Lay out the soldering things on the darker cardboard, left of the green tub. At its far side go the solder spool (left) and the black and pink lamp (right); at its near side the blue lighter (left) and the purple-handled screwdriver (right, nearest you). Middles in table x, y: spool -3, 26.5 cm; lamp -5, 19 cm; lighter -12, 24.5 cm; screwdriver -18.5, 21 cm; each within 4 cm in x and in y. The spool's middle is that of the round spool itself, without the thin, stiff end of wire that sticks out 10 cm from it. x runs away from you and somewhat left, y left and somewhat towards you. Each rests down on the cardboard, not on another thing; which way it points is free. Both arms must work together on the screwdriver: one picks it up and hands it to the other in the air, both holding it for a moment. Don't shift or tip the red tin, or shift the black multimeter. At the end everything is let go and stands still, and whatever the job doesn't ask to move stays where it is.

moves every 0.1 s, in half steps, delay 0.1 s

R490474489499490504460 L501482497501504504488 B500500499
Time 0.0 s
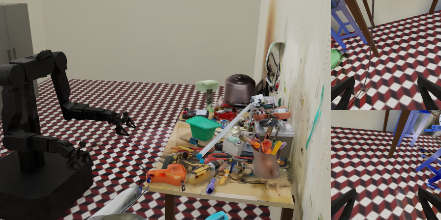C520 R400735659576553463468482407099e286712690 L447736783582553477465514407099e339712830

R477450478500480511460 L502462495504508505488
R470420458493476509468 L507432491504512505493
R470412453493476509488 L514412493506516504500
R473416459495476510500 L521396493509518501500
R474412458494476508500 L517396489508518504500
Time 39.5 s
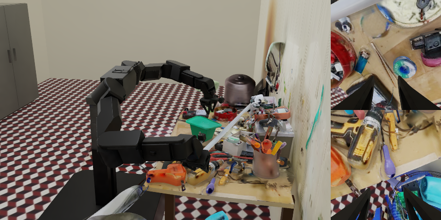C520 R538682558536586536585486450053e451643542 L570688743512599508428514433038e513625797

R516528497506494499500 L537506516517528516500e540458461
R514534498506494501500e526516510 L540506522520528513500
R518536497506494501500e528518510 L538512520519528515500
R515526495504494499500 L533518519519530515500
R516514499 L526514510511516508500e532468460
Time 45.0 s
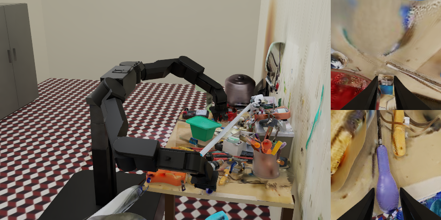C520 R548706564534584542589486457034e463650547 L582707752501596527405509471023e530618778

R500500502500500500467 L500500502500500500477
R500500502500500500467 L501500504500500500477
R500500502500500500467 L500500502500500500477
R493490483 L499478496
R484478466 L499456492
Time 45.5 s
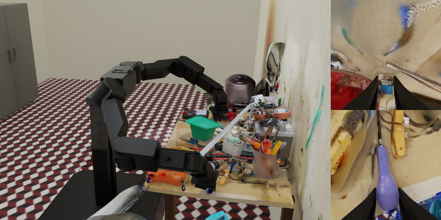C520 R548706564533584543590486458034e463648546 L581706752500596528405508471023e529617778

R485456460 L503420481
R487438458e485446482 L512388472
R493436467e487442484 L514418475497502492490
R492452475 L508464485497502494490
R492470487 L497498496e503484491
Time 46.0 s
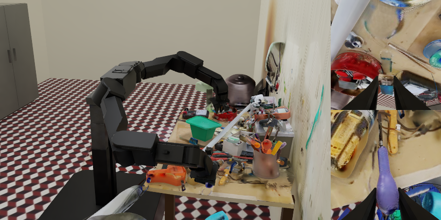C520 R547696559534584543589486457034e462642545 L582691750501596527405509471023e527611780

R493476493 Le504482489
R494474489 L500494500
R494474487e493466493 L506486487
R492476491e495464493 L504490489
R490476489 L503494491
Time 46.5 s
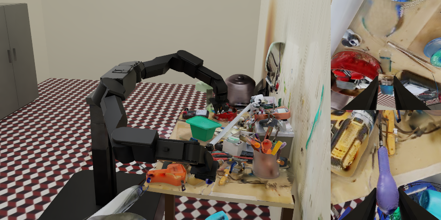C520 R547691559533584543589487457034e462637544 L581692751500596527405509470023e527609779

R493478493 L501496494
R493484495 L499500494
R495486493 L499502496
R493490493
R493492493
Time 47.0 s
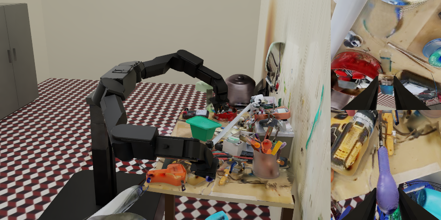C520 R547689559533584542589486457034e462635543 L581691750501596527405509471023e527609779

R493492493
R493492493
R495494493
R500496498
hold
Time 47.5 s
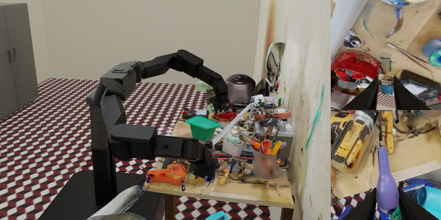C520 R546688557534584542589486456034e461634543 L581691750501596527405509471023e527608779

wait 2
R498496523 L482488491500516500490
R495492543500498502490 L463476484500530500490
R485496557501494504490 L448470482500538500490
R489498555 L444474491500538500490
R486496553498496502490 L442480493498536500490
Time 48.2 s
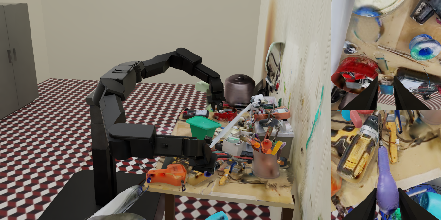C520 R545686566534584543589487456034e460633543 L575687745507596527401509495023e525605781

R487496555499494504490 L443482487498536500490
R487496557501494504490 L443486485498538500490
R489494557 L445486483498538500490
R487494557 L445490483498538498490
R485494557500496502490 L445494483498538498490
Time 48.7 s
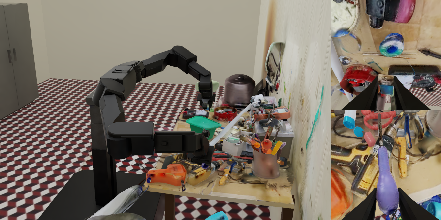C520 R544684579532584543590488457034e459632542 L562684740516596524405508529023e521603786

R485496557500494502490 L441502483496536501490
R487496557500494502490 L443506483498536498490
R489494558 L438516482498538500490
R490494560502496502490 L434526480498538502490
R490494562503494504490 L430540483499536504490
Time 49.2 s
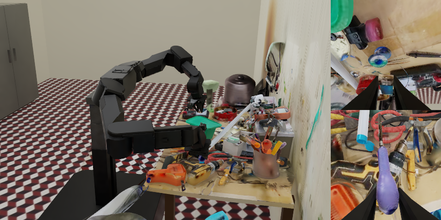C520 R541682591531585544590489458034e459632542 L550686734524596517420509559023e519605789

R490494564501494504490 L433542485497536505490
R493494570502494502490 L435548484497532505490
R490492573502492502490 L441552487498528502490
R489494569502492502490 L454562491499524504490
R491494568502494502490 L466566493499520504490
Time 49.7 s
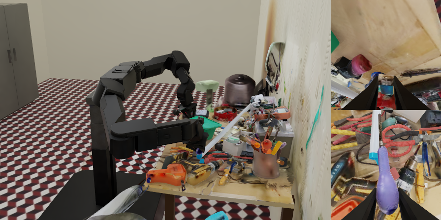C520 R540680604528585544591491459034e462633543 L538698730527596509440509579023e520613789

R491494568502494502490 L482550499498510502490
R491494568502492502490 L486534500
R491492568502494502490 L496518499
R491492566502494502490 L496518499
R487492569503492504490 L498514500
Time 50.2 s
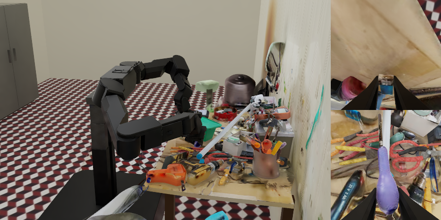C520 R538678617527585545591492460034e468635545 L535705730526596508444509582023e521619789

R489494567503494504490 L498512500
R489494569502494502490e535524519 L500508500500500500514
R489494567502494502490e535526519 L500508500500498500512
R489490571504494501490 L500506500500498500511
R487494567505494503490 L500506500
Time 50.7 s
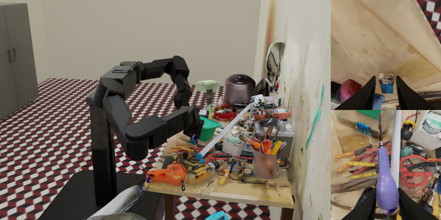C520 R537676631525586545592493462034e475638549 L535706730526596508444509582033e521620790

R486494565504494501490 L493482497496498501500
R488494565502494502490 L487458494492496501500
R488496561502494502490 L490432491482494499500e458480541
R491492558502494502490 L496416490473490496500e440474556
R493494544 L498434498475488498500
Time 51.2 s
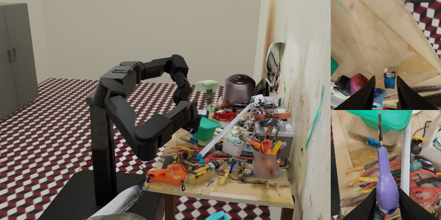C520 R535674642523585547593495463034e483641554 L533699727523597501441514580033e518618792

R492494548 L499434494475490498500
R491496554 L494426489470488501500
R489496544502494502490 L502440498477488496500
R491494546502494500490e534490523 L502444498477488496508
R494496548500498502490e539486528 L492438489470488501508
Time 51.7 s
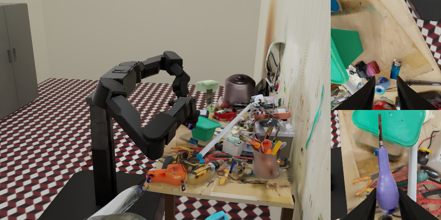C520 R534673652522585548593497463034e491642560 L531684723521596480434529569036e506613802

R490492562500494502490 L498424488463484498505
R485492569502492502490 L498428490463482498500
R484494565500494502490 L494438491465484500500
R488494563500494502490 L494440489465484498500
R488492563500494502490e546484545 L494446489465484498500
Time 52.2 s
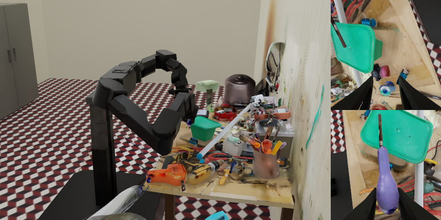C520 R532671666520585549594498465034e500640567 L530669718523585453425546548041e494612809

R490494560e546480545 L490452489465484500500
R490492560500494500490 L488462490466484502500
R486494565502492502490 L488470490466486502500
R487496559 L488488490468488503500
R494494548e533480541 L492498491474488502500
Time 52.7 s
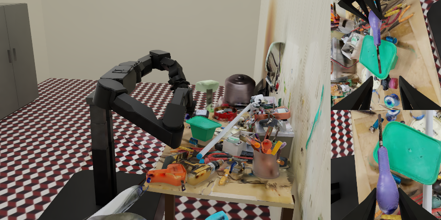C520 R530669679518585550595499468034e509638577 L529659712529567431421557522041e485613814

R498496539e528474534 L492504491480490503500
R498498523 L489506498490494502500
R498502523 L492512503
R497504521 L497512505
R496502525 L498514502
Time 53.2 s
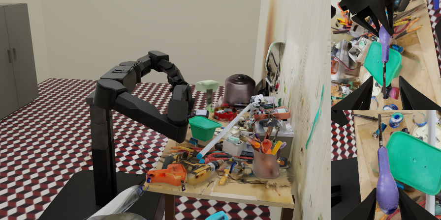C520 R530667684518585550595498468034e513635582 L529658710532560427420559513041e484614814

R498500525501498504490e516482522 L498514500
R500500522e513478520 L498512498
R507500519 L497512496
R505502519 L497510494
R504506513 L495510497
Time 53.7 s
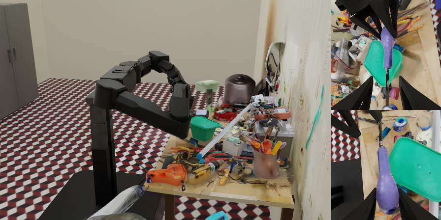C520 R528667688517585550595500469034e516633585 L529660709532560427420559512041e484615814

R505504507 L496508499e502510500
R507504505 L494508501
R507504505
R507504505
R505504503
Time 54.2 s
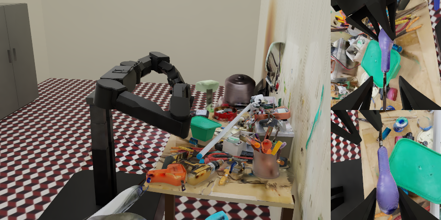C520 R529667689516585550595500469034e516633587 L529661709532560427419557512041e485616814

R501502504
hold
hold
hold
hold
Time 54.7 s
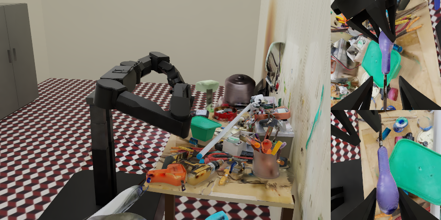C520 R529667689516585550595500469034e516633587 L529661709532560427419558512041e485616814

hold
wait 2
L508514487
L514524473500498502500
L507526470
L506526475
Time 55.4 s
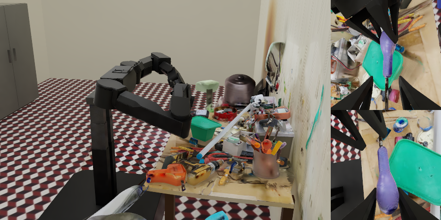C520 R529667689516585550595500469034e517633587 L530663706533560427420559512041e489617812

L509522482
L509522480
L510520484
L510518488
L509514492
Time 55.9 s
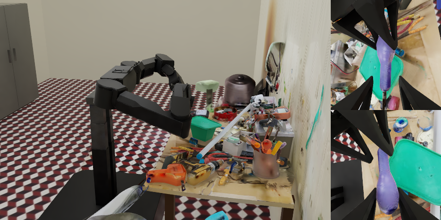C520 R529667689516585550595500469034e517633587 L531666702532560427420558512041e495619810

L509514492501498504500
L511516490
L509516491
L507514493
L506512497
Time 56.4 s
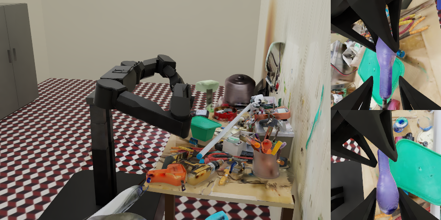C520 R529667689516585550595500469034e517633587 L532668700532560427419558512041e498620808

L506510497500498502460
L504508499500498502460
L502508500500498502473
L504506497500500502479
L504506499500500502479
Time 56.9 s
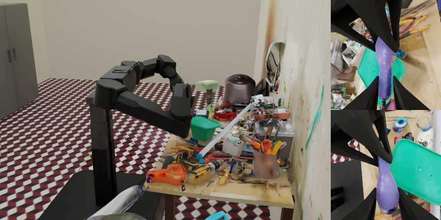C520 R529667689516585550595500469034e517633587 L533668700533560427419558511022e499621808

L504506499500500502479
L504504499
hold
hold
hold
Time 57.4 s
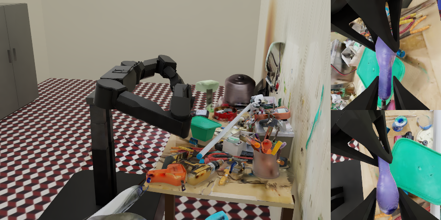C520 R530668689516585549595500468034e517633587 L533669700532560427419557511022e499621808

hold
R498498500500498500523
R498498500500498500523
R498498500500500500522
R500498500500502500505 L498494498
R496480488 L491494520
R493462479e490464477 L486496541500500502490
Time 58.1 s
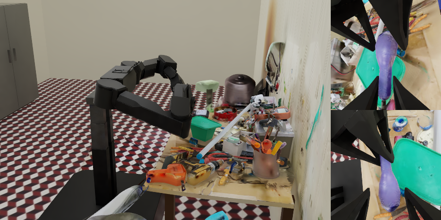C520 R529667689516585550595501469055e516632587 L533670700531561427418556512022e499621808

R495436470e487446472 L487508555505492505490
R506424463499504494500 L482516552506490511490
R508438472 L475514532504494512490
R505448479 L471528533506494513490
R505448481e487448484 L463540534507492519490
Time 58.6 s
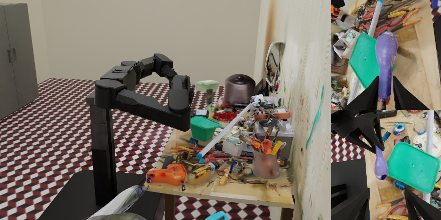C520 R527654685515585550595501470055e514623583 L530673709530565430414550511022e491619812

R510460484e487448484 L464554540508490525490
R514480486499504496500 L472554541508492523490
R508504489 L487556545509492519490
R506510489 L500558549509490517490
R506508489e493480493 L503560546507490515490
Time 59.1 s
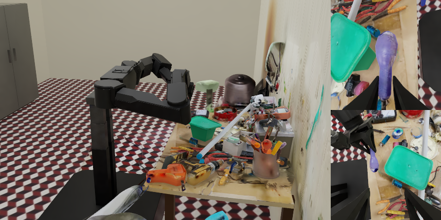C520 R527647684517584551596499471055e513616582 L524686716520574436406534510022e489620813

R506508489498504502500e493478493 L505564542506490513490
R510502488496504499500 L501566532506492511490
R506496497 L500564522505494507490
R504498501 L500552512503496506490
R504498499 L496542503
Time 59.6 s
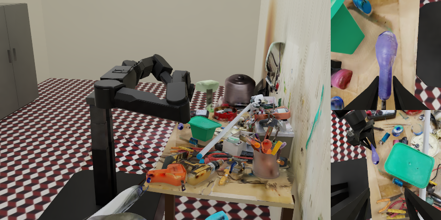C520 R527649683516585551595500470055e512614581 L524701722517578440404526507022e490623812

R504498499 L498528500e506520497
Re498482498 L496520501e500516500
Re498482498 L502508500
L506502499
L506500499500500498514
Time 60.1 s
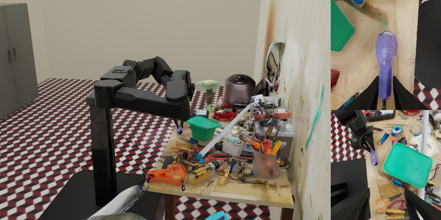C520 R528648683517585550595499469055e512612581 L524705722516578440403525507022e491626812

L504502501500500498511
L504500501500500498510
hold
L502476500
L502456500
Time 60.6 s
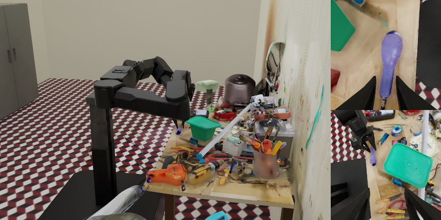C520 R528649683517585550595500469055e512612581 L524705722516578440403525507031e491625812

L505432503
L508422509
L507430515499498494500
L504452510
L503458508
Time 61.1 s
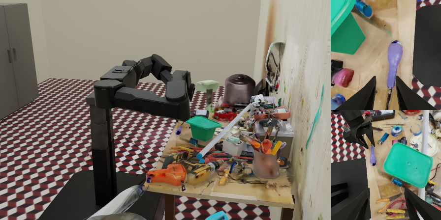C520 R528649683517585550595500469055e512612581 L524694723515578440403524507031e487622814

L501462508
L506460509
L504466510
L501470508
L501472508
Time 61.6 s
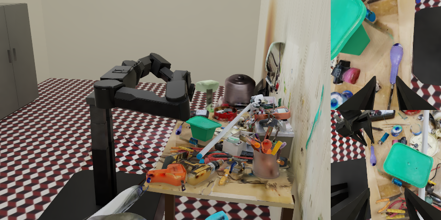C520 R528649683516585550595500469055e512612581 L524688724515578439403524507031e484619815

L501472506
L501472508
L501476508
L501482508
L501486506
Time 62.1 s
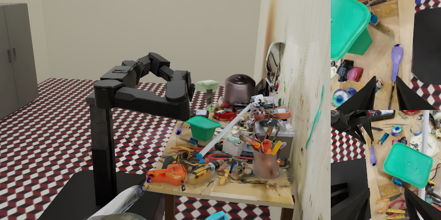C520 R528649683516585550595500469055e512612581 L525685724515578439403525507031e482618815

L501488504
L501488504
L499492504
L500494502
hold
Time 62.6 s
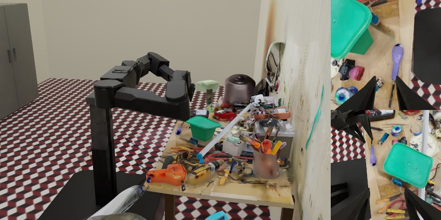C520 R528649683517585550595500469055e512612581 L524683725516578439404525507031e481618815

hold
hold
hold
hold
hold
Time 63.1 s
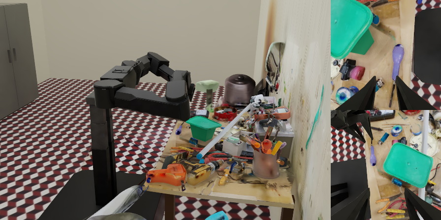C520 R528649683517585550595500469056e512612581 L525683725517578439404526506031e481618816

hold
hold
hold
hold
hold
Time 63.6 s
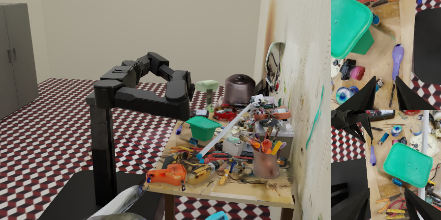C520 R528649683517585550595500469056e512612581 L525683725517578439404526506031e481618816

hold
hold
hold
hold
hold
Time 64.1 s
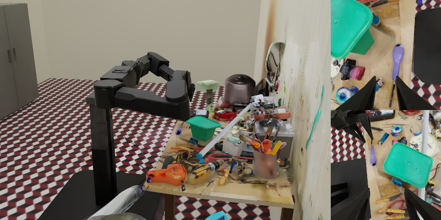C520 R528649683517585550595500469056e512612581 L525683725517578439404526506031e481618816

done
